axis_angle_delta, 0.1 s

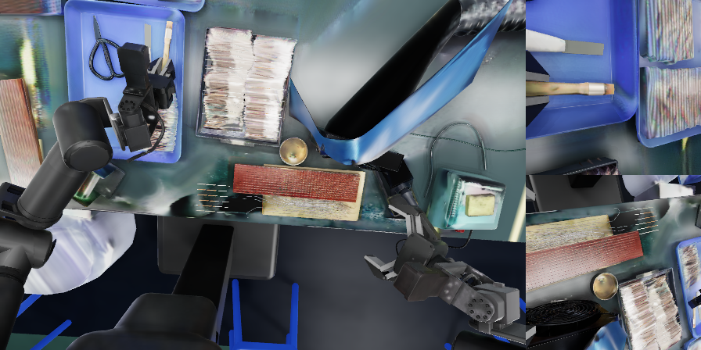R 210 -395 233, 15 52 -84, 96 -26 0, 104. L 494 75 25, 58 -5 -81, -8 -100 0, 15. Camera 447 -154 797, -25 -2 -97, 7 -100 1

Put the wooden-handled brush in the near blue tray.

right position: 0.0 0.0 0.0; rotation: -0.76 0.37 -0.53 0.1; gripper: 10.4
left position: 0.1 0.2 -0.4; rotation: 0.73 -0.69 -0.01 0.2; gripper: 0.0
